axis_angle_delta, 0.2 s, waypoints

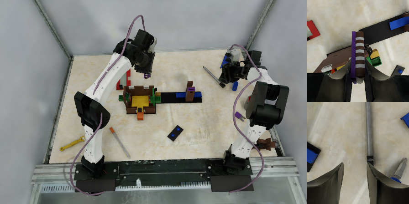R 454 -348 101, 63 43 -65, 46 -88 -12, 39. L 406 49 233, 49 -25 -84, -35 -93 7, 16. Camera -194 7 963, 51 2 -86, -2 -100 -4

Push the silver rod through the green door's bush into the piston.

right position: 2.7 -1.6 -4.5; rotation: -0.80 -0.51 0.30 7.3; gripper: 3.9
left position: -0.5 0.2 -0.6; rotation: 0.46 0.86 -0.23 1.7; gripper: 0.0
